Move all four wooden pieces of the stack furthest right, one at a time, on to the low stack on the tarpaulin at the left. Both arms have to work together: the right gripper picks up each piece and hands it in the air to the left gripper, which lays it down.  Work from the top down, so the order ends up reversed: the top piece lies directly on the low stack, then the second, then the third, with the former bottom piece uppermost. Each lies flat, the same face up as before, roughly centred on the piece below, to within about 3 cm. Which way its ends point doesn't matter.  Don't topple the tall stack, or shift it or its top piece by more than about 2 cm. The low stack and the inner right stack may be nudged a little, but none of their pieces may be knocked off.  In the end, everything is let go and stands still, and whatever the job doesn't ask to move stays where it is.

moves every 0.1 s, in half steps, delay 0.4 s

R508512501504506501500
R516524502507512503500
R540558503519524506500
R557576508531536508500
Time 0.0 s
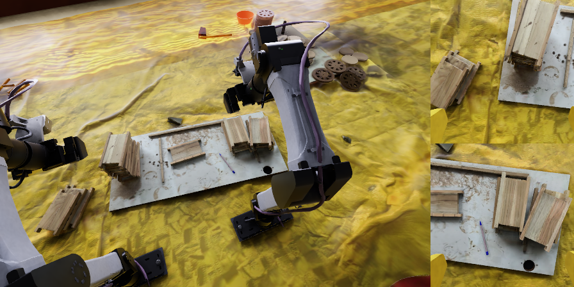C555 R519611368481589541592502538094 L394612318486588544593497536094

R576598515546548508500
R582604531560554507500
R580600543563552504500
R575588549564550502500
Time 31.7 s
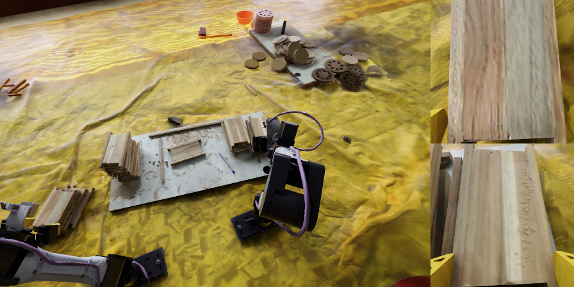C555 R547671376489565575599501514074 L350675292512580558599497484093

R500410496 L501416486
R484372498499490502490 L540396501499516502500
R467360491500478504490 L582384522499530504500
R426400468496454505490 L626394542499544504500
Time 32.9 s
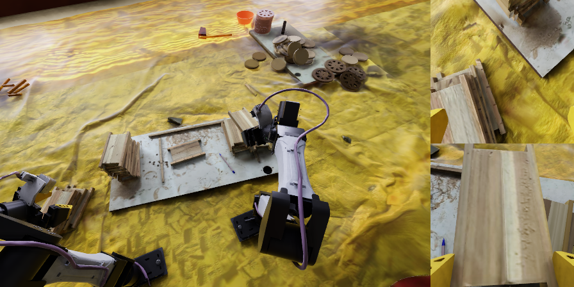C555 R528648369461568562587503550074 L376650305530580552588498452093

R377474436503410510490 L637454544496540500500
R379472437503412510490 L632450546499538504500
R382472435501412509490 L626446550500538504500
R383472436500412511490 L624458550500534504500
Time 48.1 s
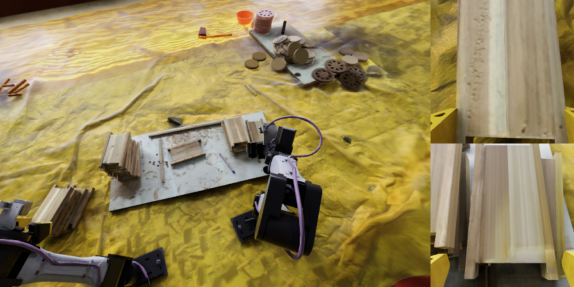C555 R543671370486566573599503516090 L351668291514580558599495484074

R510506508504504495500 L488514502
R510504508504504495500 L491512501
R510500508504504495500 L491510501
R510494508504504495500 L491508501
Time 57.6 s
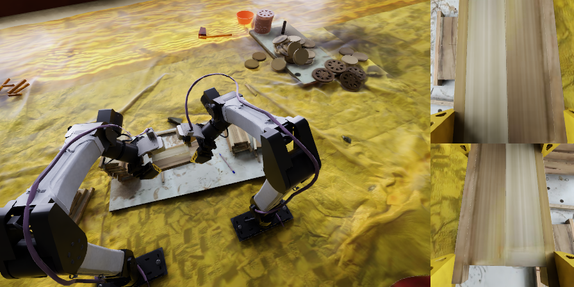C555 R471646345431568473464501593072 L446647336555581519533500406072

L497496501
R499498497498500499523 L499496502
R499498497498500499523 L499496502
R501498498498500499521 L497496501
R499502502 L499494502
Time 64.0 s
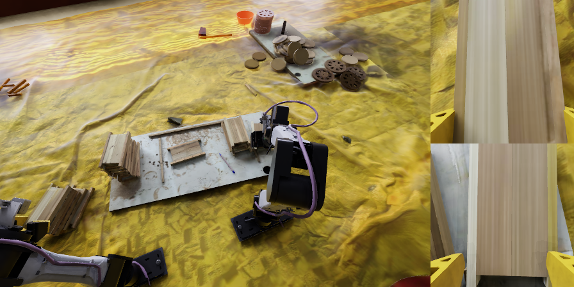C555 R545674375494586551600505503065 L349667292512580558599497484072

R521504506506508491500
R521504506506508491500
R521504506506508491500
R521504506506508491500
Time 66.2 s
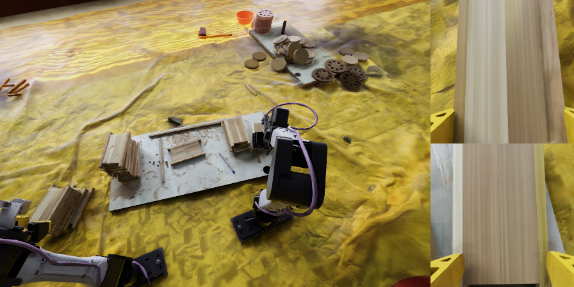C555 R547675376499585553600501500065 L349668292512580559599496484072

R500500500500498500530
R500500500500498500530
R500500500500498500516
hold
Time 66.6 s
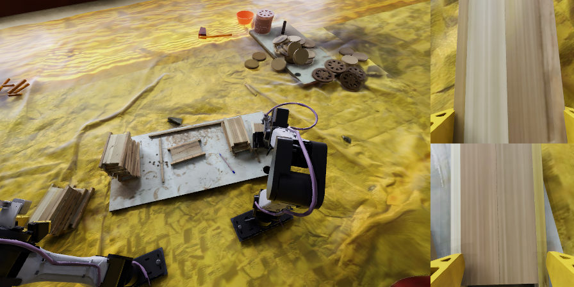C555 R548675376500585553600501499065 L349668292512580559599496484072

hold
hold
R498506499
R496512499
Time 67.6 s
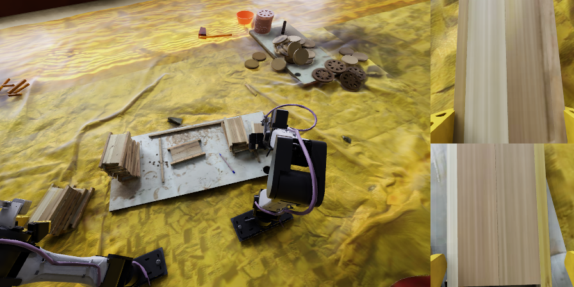C555 R548677376500585552600501499094 L349668292512580559599496484072

R494504498
R494504498
R495504496
R495504496
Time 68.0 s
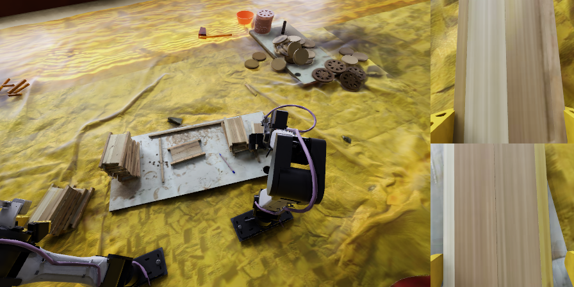C555 R548678376500585553600501499094 L349668292512580559599496484072

R495504496
R495504496
R493504495
R495504496
R495504496
R495504496
R495504496497498501460 L500500500498500499523
R495504496497498501460 L500500500498500499523
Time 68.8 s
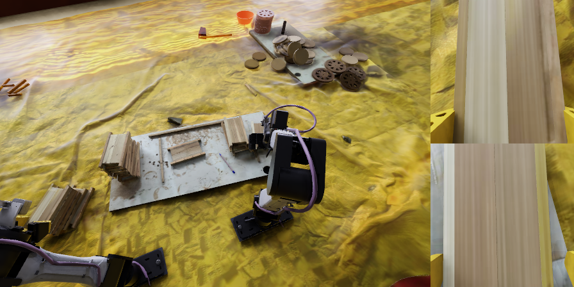C555 R548678376499585553600501499094 L349668292512580559599496484072

R497502497498500499460 L500500500498500499521
R497502497498500499460
R497502497498500499460
R500502496
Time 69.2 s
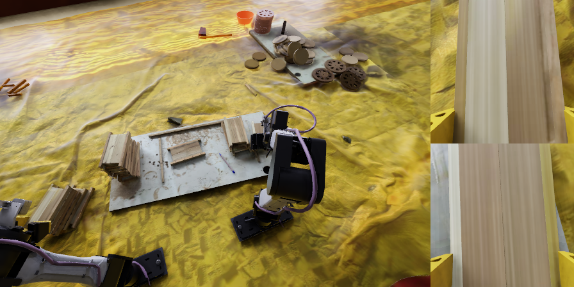C555 R548678376499585553600502500078 L349668292512580559599497484083

R500502496
R498492488496500500490 L502492501
R496484483491500501490 L501482498
R496444483490500503490 L500456494
R496406488493500501490 L500432489
R498368495 L530412501504512501500
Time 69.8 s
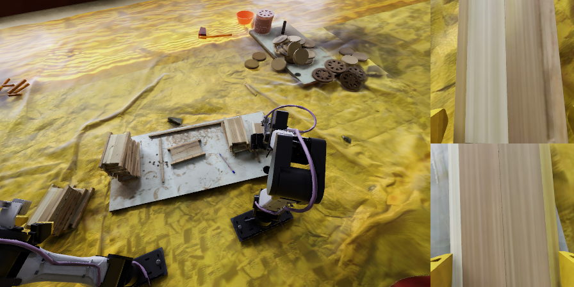C555 R548678376499585553600502500078 L349668292512580558599496484093

R496350499 L563398514508522501500
R470360484498480499490 L607408534512534498500
R441376465495462502490 L632416553515544500500
R407420448493438501490 L646430565519548497500
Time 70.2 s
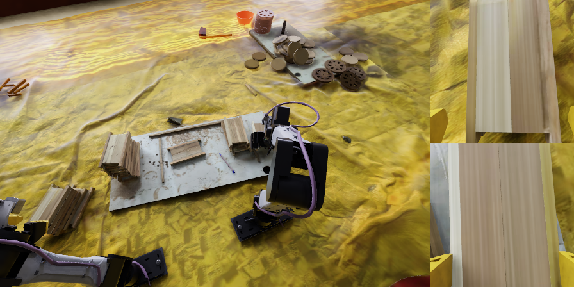C555 R547672375498587550600503500078 L348662291513580558599496484093

R384454439492424503490 L653448565520548493500
R378478434495416502490 L648456561521546491500
R376482438497412503490 L644456560521546491500
R379478441501412503490 L644454560522544489500
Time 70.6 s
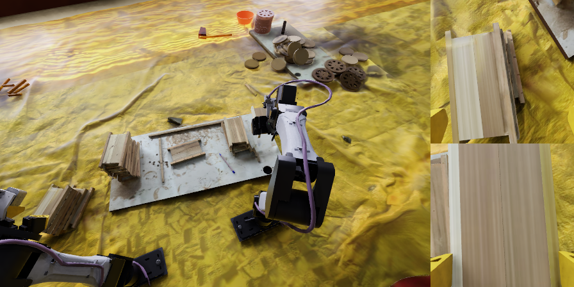C555 R544651375494585551600502510078 L360650296521579557595497469093

R380476444503412503490 L645454558520544488500
R382472444505412504490 L644456555519542486500
R383468447507412505490 L642456555517540483500
R383470449505414504490 L640456554516538483500
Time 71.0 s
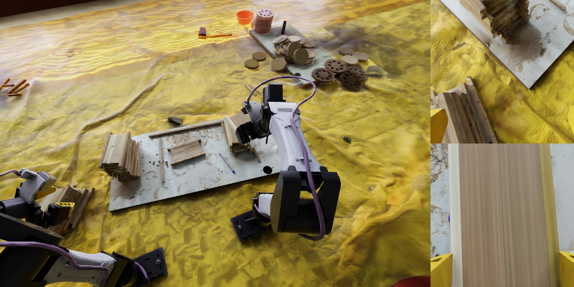C555 R523649365471588538584504554078 L383644307541574553582497442093

R383474449502414505490 L640456554514536480500
R385476448502414505490 L641456552513536479500
R388474447502414505490 L636456552514534480500
R388474447502414505490 L629464556515530484500
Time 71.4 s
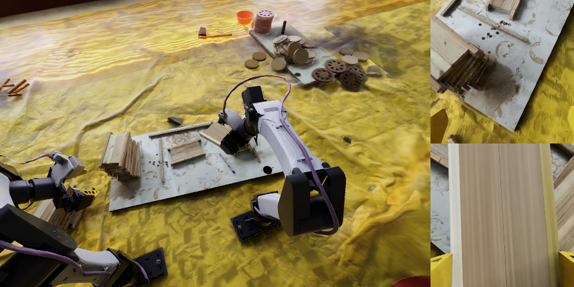C555 R505648357457588521552505585078 L404639318557569545563498423093

R389474445501416507490 L621472559515526484500
R399476447500422506490 L598492552513514488500
R410476449500428506490 L576510548511504489500
R436476460498446506490 L546516536510496491500
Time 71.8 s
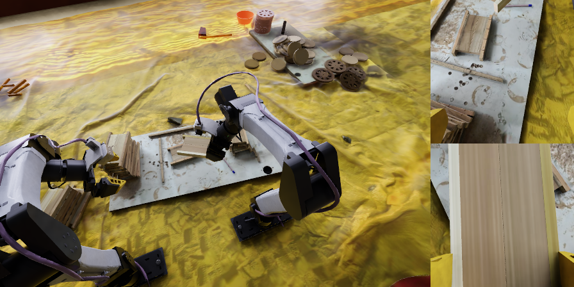C555 R488648351453588502515505599078 L424637324570564532545495411093

R455476467498460506490 L531512525507494492500
R478484485500480506490 L512498520510494496500
R488490497502490505490 L506490513512496496500
R494490500500496504490 L504488506512496496500
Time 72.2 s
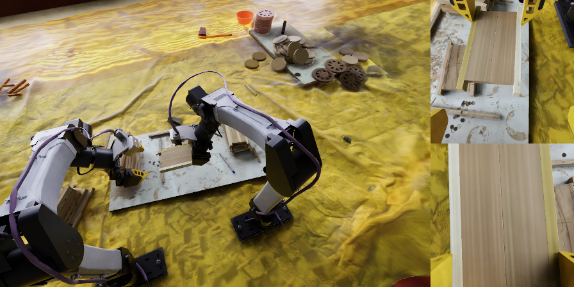C555 R471647344456588483471504596078 L441638331576561525534495406093

R494490498 L506488502510498496500
R493490495 L509488499510500496500
R494490493 L509486499510500496500
R496490494 L509486499510500496500
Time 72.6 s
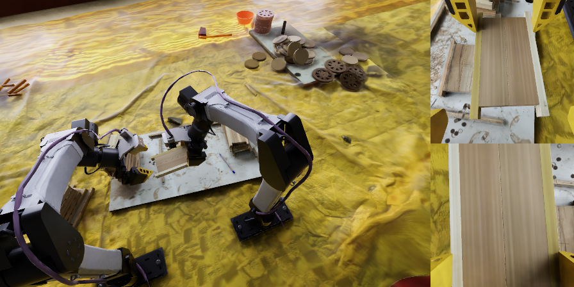C555 R468647343456588481464503593078 L441640333575560527537496407093

R496490494 L509486499509500495500
R496490494 L510484497509500495500
R496490494 L510484497509500495500
R496490494 L510484497509502495500
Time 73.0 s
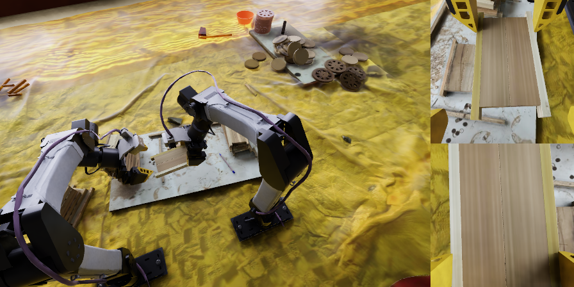C555 R468647343456588481464502593078 L441640334575560528537496407093

R496490494 L510484497509502495500
R496490494 L510486497509502495500
R498490495 L510484497509500495500
R498490495 L510484497509500495500
R499492497 L510484497509500495500
R499494497 L510484497510502496500
R499494497 L510484497510502496500
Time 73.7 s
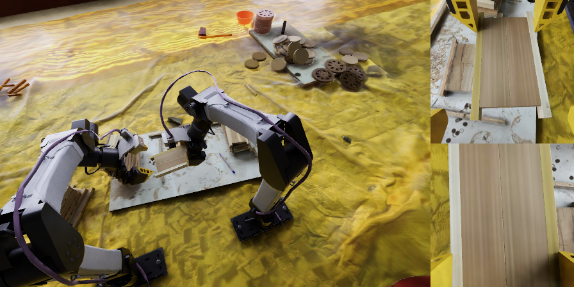C555 R468647343456588481464502593078 L441640334575560528538496407093

R499496497 L507486499508502497500
R499496497 L507490499506500496500
R499496497 L507490499506500496500
R499496497 L507492499506500496500
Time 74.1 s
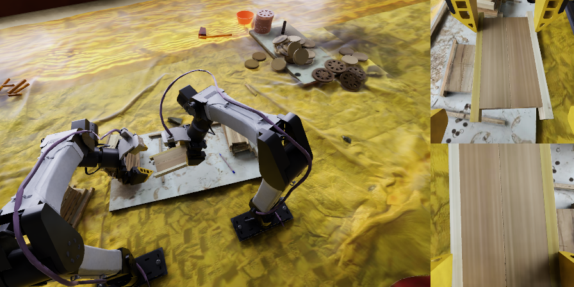C555 R468646343455587480464502593078 L441640334575560528538496407093

R499496497 L507492499508502497500
R499496497 L507492499508502497500
L507490499508502497500
L507490499506500496500
L507490499506500496500
L507490499508502497500
L507490499508502497500
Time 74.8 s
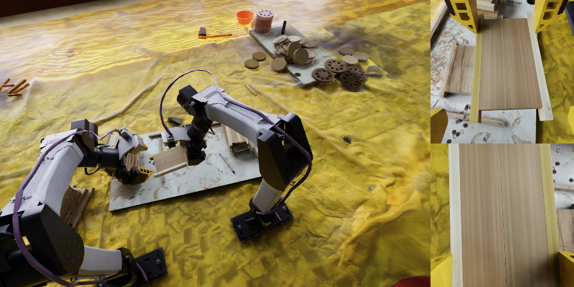C555 R468646343455587480464503593078 L441639333575560528538496407093

L515498500509500495500
L523506501509498493500
L529514503509496493500
L531514508512496492500
L525510512512496492500
L518508514511496494500
L514504514510498496500
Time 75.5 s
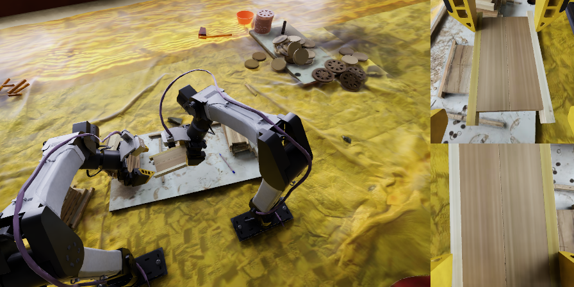C555 R468646343455587480463503593078 L442641333575559529539496408093

L513502512510498497500
L512502507510500497500
L509504506510500497500
L509506506507500499500
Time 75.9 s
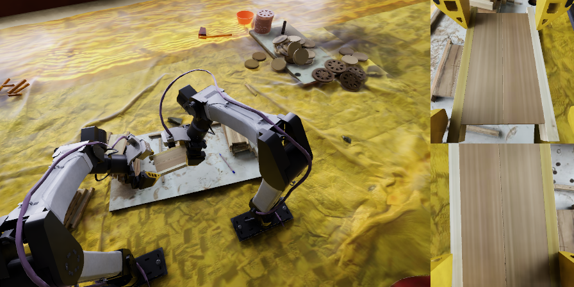C555 R468646343455587480463503593078 L445646333576557530540495409093

L507504505507500499500
L507500503507502499500
L506498502507502499500
L506496502507502499500
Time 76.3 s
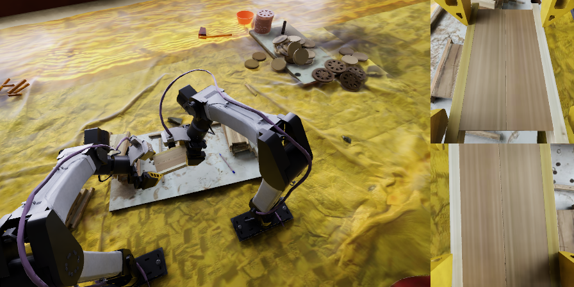C555 R468646343455587480463503593078 L446648334576557532541495409093

L506496500507502499500
L506496500507502499500
L506496500507502499500
L506496500505502498500
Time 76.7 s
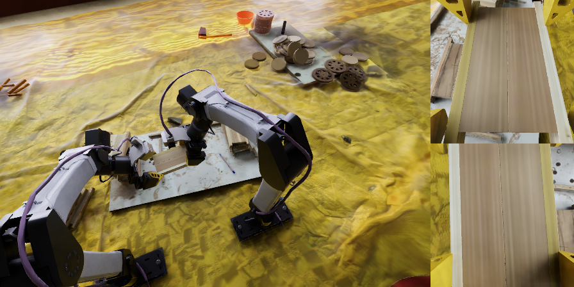C555 R468646343455587480463503593078 L446648334576557532542495409093

L506496500505502498500
L506496500505502498500
L506496500505502498500
L506496500505502498500
L506496500505502498500
L506494500
L504494501
L502494501
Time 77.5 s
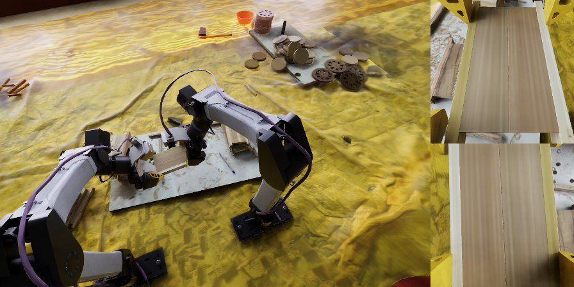C555 R468646343455587480463503593078 L446649334576557532542496409093

L503494499
L503494499
L503494499503500499460
L503494499503500499460
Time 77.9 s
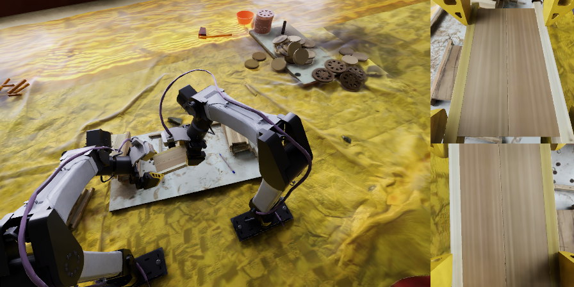C555 R468646343455587480463503593078 L447649334576556532541497409093

L501494498502500501460
L501494498502500501460
L501494498502500501460
L501494498
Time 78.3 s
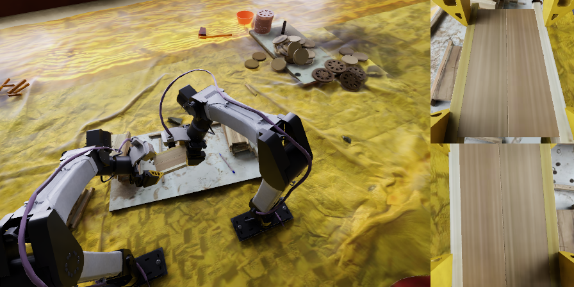C555 R468646343455587480463503593078 L447649334576556532541497409078

L501494498
R500500500500500500518 L500496500
R502500501500500500518 L502496501
R502502501500500500516
hold
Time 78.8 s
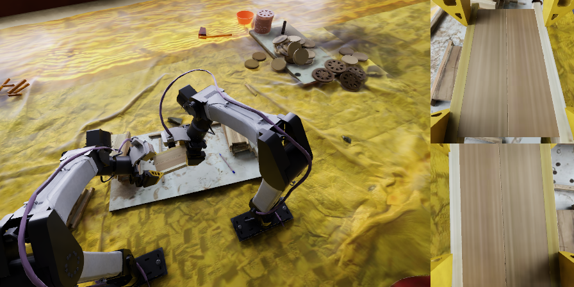C555 R468646343455587480463503593078 L447649334576556533541497409078

hold
hold
R506500502 L486494497503500499490
R510498502502498501500 L473492491
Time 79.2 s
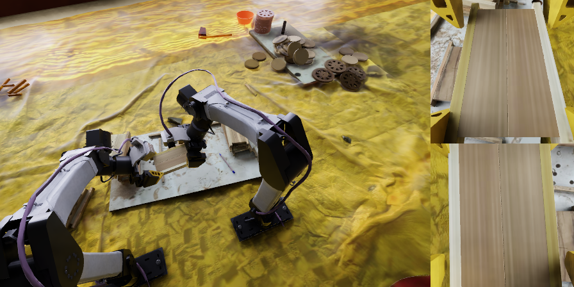C555 R468646343455587479463503593094 L447648334576556533541497409078

R529496509 L444484478
R543492515 L416474467505500498490
R569488526 L387472453503490497490
R583486525 L374482437500484496490
R592482524 L370498422495474496490
R593480520498494499500 L371502418493468495490
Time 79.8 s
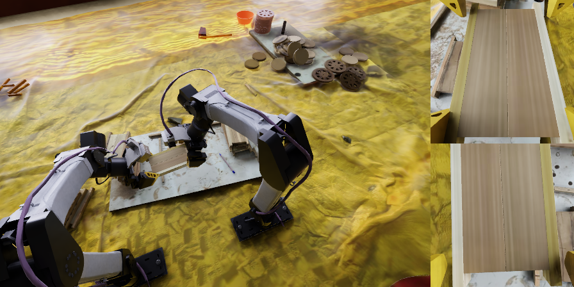C555 R469645344453586481463501593094 L439647332574557536544500410078

R582482511498492499500 L373506419493462495490
R569486504496490499500 L370508420491458496490
R548492493496490499500 L370510422491456494490
R534496490494490498500 L369510424491456494490
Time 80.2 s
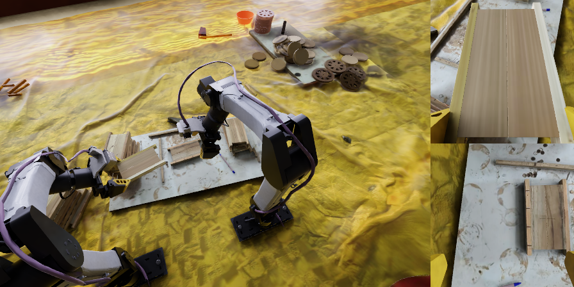C555 R481643351453586483466500594094 L418645325567556549558502418078

R522504487493494497500 L368510426492454493490
R517504490493498495500 L369510428493452491490
R513506490493500495500 L370510431494450489490
R510506491493500495500 L370512433494450487490
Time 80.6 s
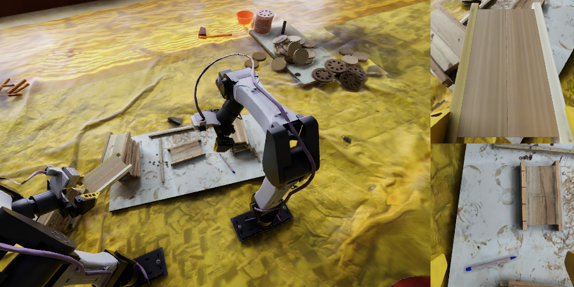C555 R491640354452586484464498593094 L391646311547557567581502442078

R510506491493500495500 L376522439496456488490
R510506491493500495500 L382534446498460488490
R510506491493500495500 L406552460500474489490
R509506493493500495500 L426564468501484492490
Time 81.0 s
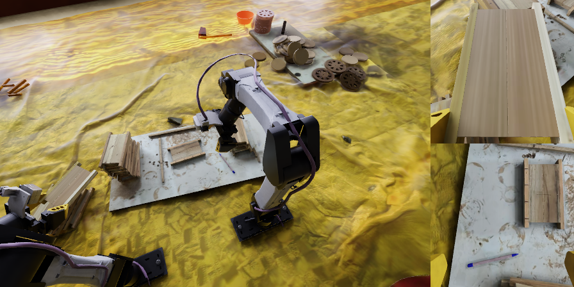C555 R492640354453586483463498593094 L372646301529557577593502463078

R509506495495500496500 L450556480500492494490
R508506497 L465544486
R507506499 L478522496503498497490
R505506498 L487510501504498495490
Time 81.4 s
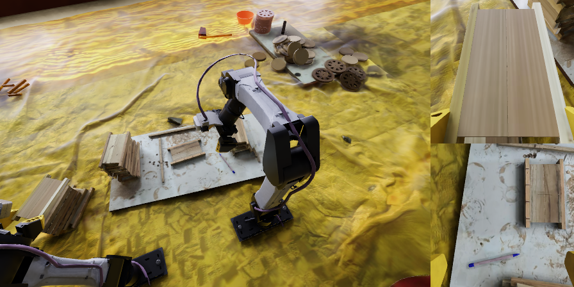C555 R492640353453586482463499593094 L354651293516558580598499482078

R505506498 L491506501505498493490
R505506498 L494504500503498493490
R505506498 L496504500503498493490
R505506498 L496506500503498493490
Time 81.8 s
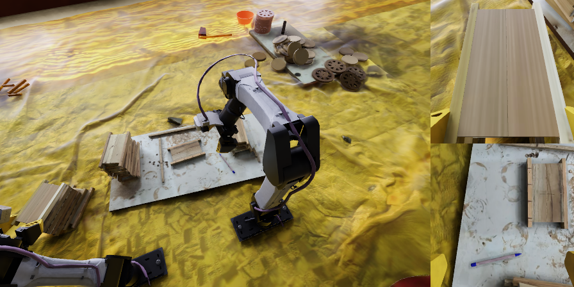C555 R492640353453586482463500593094 L350657292514558580599499483078

R504506500 L496506499503498493490
R504506500 L498506499504498491490
R504506500 L498506499504498491490
R504506500 L498506499504498491490
